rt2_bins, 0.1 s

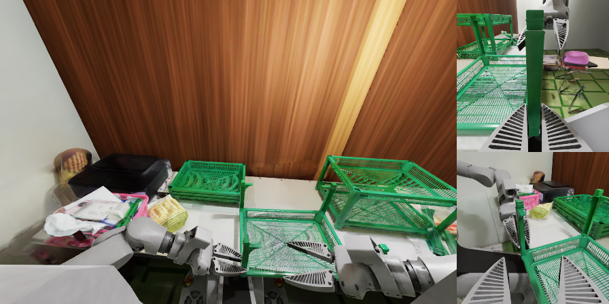R 2 -154 159, 33 82 -47, 93 -38 0, 89. L 22 -20 88, -4 -90 -43, -100 4 1, 21. Base. Camera -235 24 659, 87 1 -50, 1 -100 0

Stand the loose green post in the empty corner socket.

0 128 128 128 128 128 128 63 128 129 128 127 128 127 139 128 128 128
